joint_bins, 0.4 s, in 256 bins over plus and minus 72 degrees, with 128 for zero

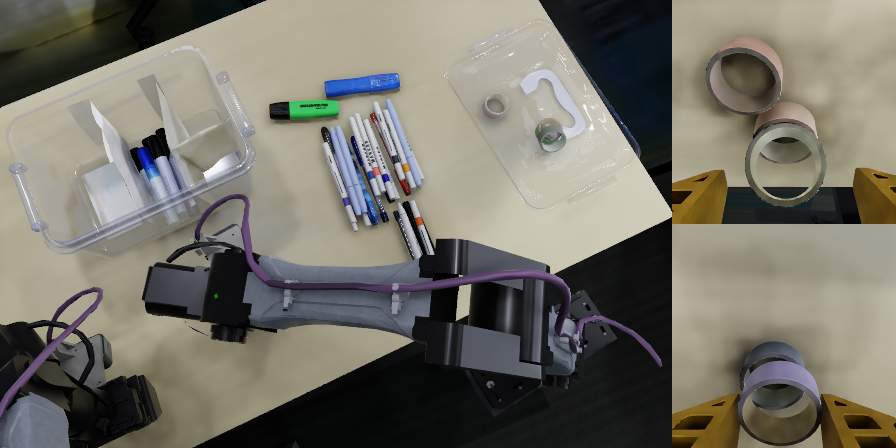R joints 52 119 87 -55 7 52, 260 76 39, 13 -2 -99, 0 -100 2, 36. L joints 16 91 54 -61 -4 21, 210 303 49, -16 3 -99, -10 -99 -2, 60. Camera 129 27 830, 21 -12 -97, -50 -86 0

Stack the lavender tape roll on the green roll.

128 128 128 128 128 128 0 128 128 128 128 128 128 169
